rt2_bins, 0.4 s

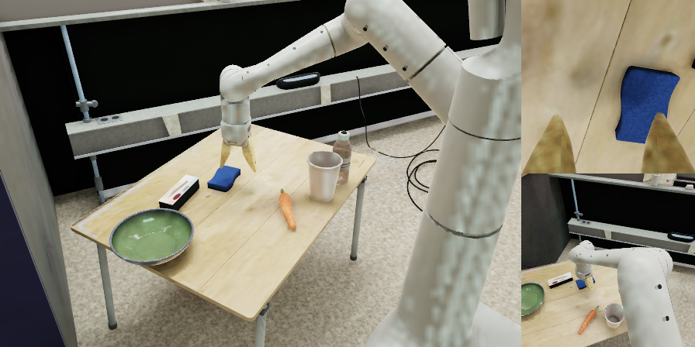R 628 112 69, 1 0 -100, 82 58 1, 95. Camera -273 815 775, 63 -56 -54, -66 -75 0

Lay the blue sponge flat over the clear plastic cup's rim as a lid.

0 149 133 122 128 129 118 83
